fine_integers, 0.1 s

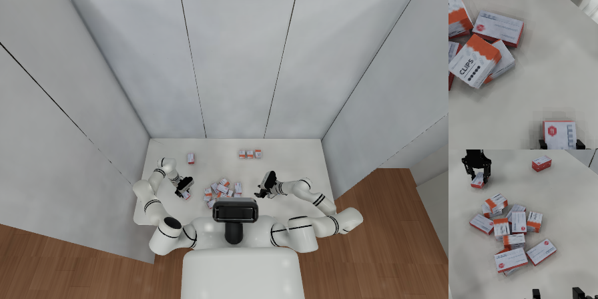R 290 -150 158, 26 48 -84, 88 -47 1, 44. L 326 285 27, -13 -13 -98, -71 70 0, 36. Camera -159 16 1396, 50 2 -87, -1 -100 -2
28983,-14969,15831,-23703,-14259,-7055,4444,32611,28465,2720,11408,-27385,1061,3635

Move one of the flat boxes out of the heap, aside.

28988,-14987,15820,-23700,-14255,-7063,4604,32586,28481,2220,11413,-27399,1032,2142
